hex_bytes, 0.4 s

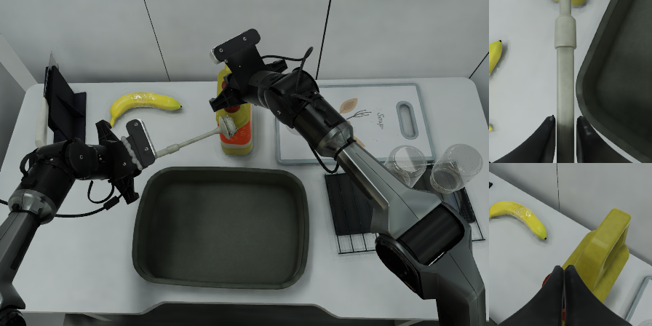R -55 612 492, -45 63 64, 81 0 58, 0. L -240 696 367, 21 87 44, 38 35 -86, 15. Camera 869, -4 89 46, 100 5 0

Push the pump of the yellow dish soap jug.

67E8178F77FA7507EFFFF800800800800800800FFF
